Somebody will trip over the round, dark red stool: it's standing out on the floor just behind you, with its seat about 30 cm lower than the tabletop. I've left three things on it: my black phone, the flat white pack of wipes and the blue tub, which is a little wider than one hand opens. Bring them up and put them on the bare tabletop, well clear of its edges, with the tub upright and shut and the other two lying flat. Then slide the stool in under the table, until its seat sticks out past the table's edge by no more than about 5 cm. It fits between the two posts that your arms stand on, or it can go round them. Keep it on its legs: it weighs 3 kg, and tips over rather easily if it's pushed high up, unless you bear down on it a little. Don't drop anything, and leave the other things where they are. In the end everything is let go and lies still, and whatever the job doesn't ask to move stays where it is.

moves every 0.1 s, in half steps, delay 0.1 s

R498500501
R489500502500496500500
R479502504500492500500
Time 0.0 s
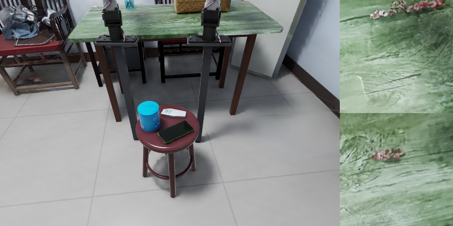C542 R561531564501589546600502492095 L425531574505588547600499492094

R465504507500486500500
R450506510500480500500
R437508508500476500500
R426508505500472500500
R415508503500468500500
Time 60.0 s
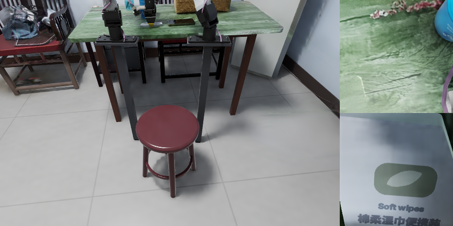C542 R470606561500600500494500600048 L425531574505588547600499492094

hold
hold
R502498499499500498540
R502500499499500498540
R502500499499500498536
R501498497499500498509
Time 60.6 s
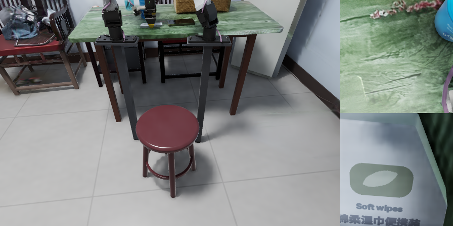C542 R470606562500600500493500600089 L425531574505588547600499492094

R501498497500500500505
hold
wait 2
R499476498
R499454498
R501420483498496501500
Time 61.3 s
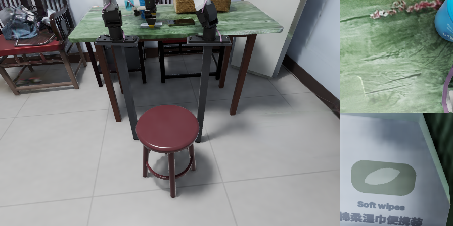C542 R471606561502600498493502600093 L425531574505588547600499492094

R501386471500490504500
R506388449501482506500
R509398431501476509500
R512432413498470508500
R522468402493468504500
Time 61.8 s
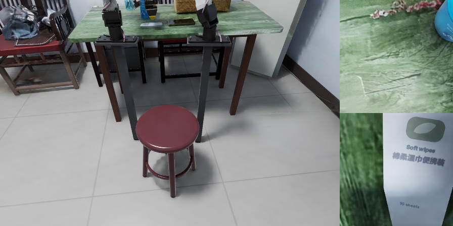C542 R473592555501600499486501599093 L425531574505588547600499492094

R522490402492468502500
R517496405493468507500
R509496410495468510500
R502498415497468514500
R498500417498468515500
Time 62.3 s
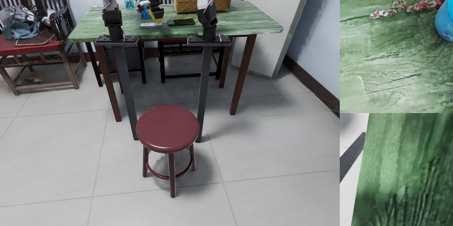C542 R480593534507600494465508593093 L425531574505588547600499492094

R499506418496468516500
R499508418495468515500
R498508419495470515500
R497510418495470515500
R500510416495470515500
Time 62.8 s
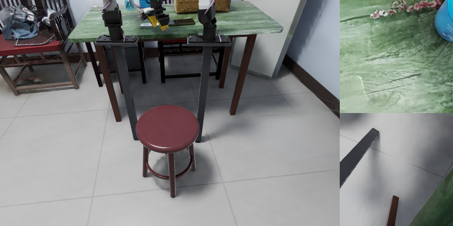C542 R484597517508599492446511584093 L425531574505588547600499492094

R500512416493470516500
R500512416492472514500
R499514414492472514500
R499516414491472512500
R501518413491474512500
